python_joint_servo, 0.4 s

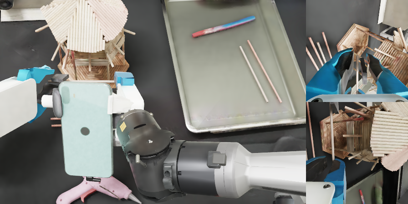R joints 73 87 -53 -56 52 153, 304 -26 105, 75 5 -66, 67 -9 74, 15. L joints -10 63 -33 -23 20 61, 330 97 103, 64 -40 -66, 69 -8 72, 3. Camera 5 32 697, 39 -18 -90, -19 -98 11
right.servo_j([1.274, 1.522, -0.922, -0.982, 0.906, 2.674])
right.gripper.move(0.015)
left.servo_j([-0.182, 1.091, -0.572, -0.408, 0.355, 1.057])
left.gripper.move(0.003)

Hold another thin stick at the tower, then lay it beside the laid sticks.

right.servo_j([1.295, 1.317, -0.847, -0.861, 1.021, 2.596])
left.servo_j([-0.184, 1.093, -0.586, -0.378, 0.425, 1.021])
left.gripper.move(0.000)
